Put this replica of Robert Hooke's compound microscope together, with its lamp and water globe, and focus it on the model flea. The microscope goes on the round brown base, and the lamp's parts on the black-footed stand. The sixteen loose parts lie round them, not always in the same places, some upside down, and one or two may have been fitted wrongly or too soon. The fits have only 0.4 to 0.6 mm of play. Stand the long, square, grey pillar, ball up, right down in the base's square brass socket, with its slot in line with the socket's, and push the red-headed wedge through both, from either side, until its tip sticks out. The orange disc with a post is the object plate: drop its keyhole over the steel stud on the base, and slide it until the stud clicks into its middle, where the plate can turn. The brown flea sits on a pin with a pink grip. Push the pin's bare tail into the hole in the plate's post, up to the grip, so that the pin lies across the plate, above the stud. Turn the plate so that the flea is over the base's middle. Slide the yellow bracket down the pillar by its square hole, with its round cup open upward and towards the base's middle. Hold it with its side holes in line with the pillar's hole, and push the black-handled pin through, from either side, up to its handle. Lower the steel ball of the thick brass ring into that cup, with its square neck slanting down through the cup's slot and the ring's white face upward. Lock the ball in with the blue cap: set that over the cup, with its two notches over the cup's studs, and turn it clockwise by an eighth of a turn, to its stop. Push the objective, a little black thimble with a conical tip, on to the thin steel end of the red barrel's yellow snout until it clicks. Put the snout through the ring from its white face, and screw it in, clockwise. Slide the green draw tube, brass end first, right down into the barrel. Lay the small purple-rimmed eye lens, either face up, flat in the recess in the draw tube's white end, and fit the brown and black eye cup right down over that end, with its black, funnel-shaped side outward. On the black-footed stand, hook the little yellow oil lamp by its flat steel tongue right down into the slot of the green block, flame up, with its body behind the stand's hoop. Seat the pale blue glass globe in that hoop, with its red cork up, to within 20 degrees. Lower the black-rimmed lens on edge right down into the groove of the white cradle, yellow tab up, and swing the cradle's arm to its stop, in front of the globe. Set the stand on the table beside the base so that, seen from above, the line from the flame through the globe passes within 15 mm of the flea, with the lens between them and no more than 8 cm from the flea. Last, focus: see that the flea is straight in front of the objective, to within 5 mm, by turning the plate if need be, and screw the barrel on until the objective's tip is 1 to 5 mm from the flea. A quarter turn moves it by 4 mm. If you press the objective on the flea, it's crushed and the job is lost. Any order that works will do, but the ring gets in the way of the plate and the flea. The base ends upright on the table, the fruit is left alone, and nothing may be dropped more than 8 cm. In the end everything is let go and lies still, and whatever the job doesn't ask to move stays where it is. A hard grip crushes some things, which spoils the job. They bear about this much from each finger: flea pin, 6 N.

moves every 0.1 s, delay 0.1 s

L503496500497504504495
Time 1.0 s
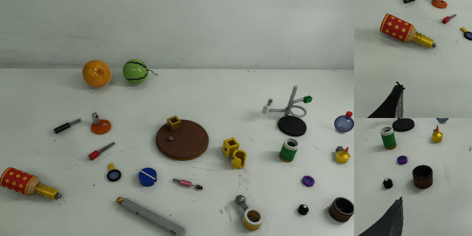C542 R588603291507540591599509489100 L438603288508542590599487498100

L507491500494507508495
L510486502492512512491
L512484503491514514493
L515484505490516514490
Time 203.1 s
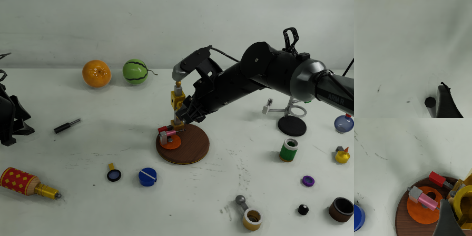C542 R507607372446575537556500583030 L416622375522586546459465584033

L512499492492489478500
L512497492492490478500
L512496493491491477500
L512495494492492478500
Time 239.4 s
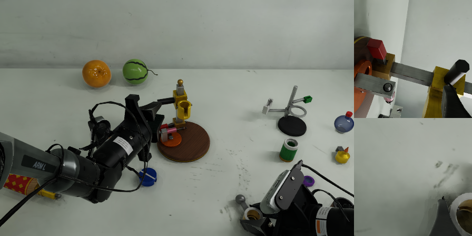C542 R538629322439565546561501579034 L493605371542513590487403520025

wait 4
R499492500 L500499500504502505500
R499485500 L500499500507503509500
R496476510503501501490 L500498500511505514500
R493472519505501500490 L501500499513506517500
R488470530508501501490 L501502498513506517500
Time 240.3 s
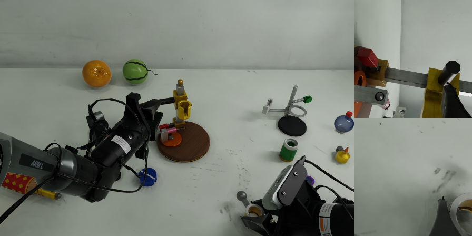C542 R537625323439564547562501579034 L492603371543509590497401512025

R485470536509501501490 L501505498511506516500
R485474535509501501490 L501507498509505514500
R484473534509501501490 L501507498508505513500
R483473534509502502490 L502507498509505513500
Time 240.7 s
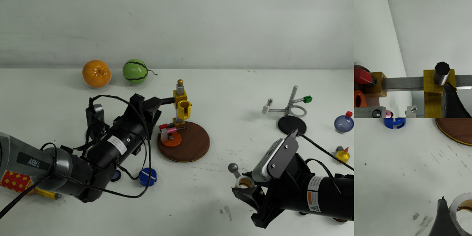C542 R533616333439558553562493578034 L492602371548505588514401498025

R484475533508502503490 L502507498508505513500
R482475534509503503490 L502507498509505513500
R480475535509502503490 L501506499509505514500
R479476533509502503490 L501505499509504513500
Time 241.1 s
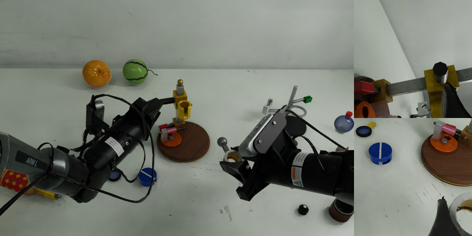C542 R527609343438551559563488577034 L492602371552503586527405487025

R477479534510502504490 L502504499509504513500
R475482535510503505490 L502504499509505513500
R475484535510503505490 L502504500509505512500
R476485532510503505490 L502504500509505512500
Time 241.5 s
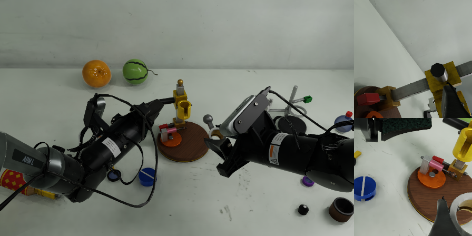C542 R520605353438543565565483574034 L492603370555503583540411476025

R478486527510502505490 L502503501508504511500
R480488523509502504490 L502502500507504509500
R483488520508501504490 L502502501506503507500
R486489516507501504490 L502503501504503506500
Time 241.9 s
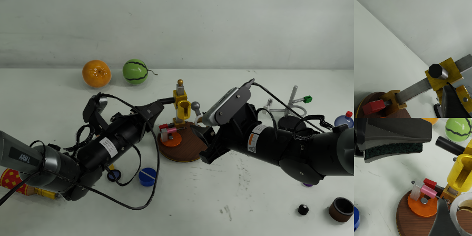C542 R514604362438536570567478571034 L492602370559502581549420466025

R489491513506501504490 L502503501505503507500
R490493511505501503490 L502503501506503508500
R490494510504501503490 L502503501507503509500
R491495510504501503490 L502503501507503509500
